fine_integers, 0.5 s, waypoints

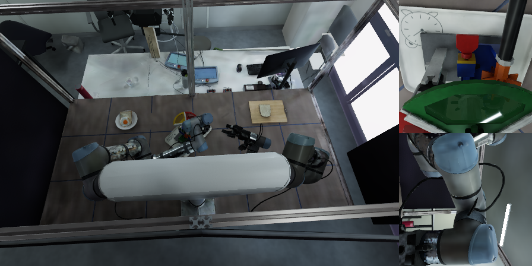R 378 -203 471, 34 92 21, -8 -19 98, 87. L 528 22 262, 33 39 -86, -78 63 -1, 8. Camera -192 -6 1651, 42 -3 -91, -7 -100 0
37775,-20347,47129,3086,17934,22088,8697,52760,2239,26166,-11361,23797,2995,848

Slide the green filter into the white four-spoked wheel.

37791,-20336,47129,3074,17938,22092,8760,53064,2531,26114,-11355,23785,3014,217
